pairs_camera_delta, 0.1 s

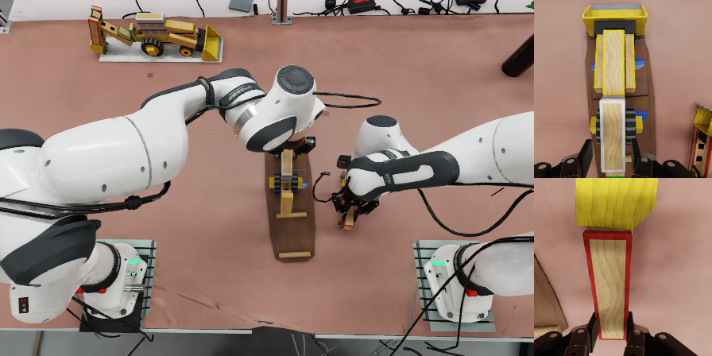R 255 121 989, -3 72 69, 99 10 -5, 31. L 59 -67 913, 2 32 95, 100 1 -3, 44. Camera 1057, -3 -31 -95

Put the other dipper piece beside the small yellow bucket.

R: position x=+3 y=+1 z=+4 rotation rx=+0.0 ry=+0.4 rz=-0.3 grip=-31 | L: position x=+0 y=+0 z=+0 grip=+1
